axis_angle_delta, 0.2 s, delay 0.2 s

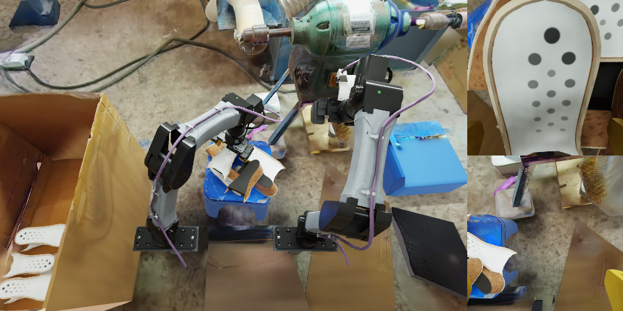R 278 -280 520, 48 0 -88, -2 -100 -2, 93. L 283 16 314, 4 11 -99, -54 -83 -11, 86. Camera -182 5 1137, 47 0 -88, 0 -100 0

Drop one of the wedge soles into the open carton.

left position: 0.1 0.4 -1.4; rotation: -0.95 0.05 -0.32 0.9; gripper: 8.6
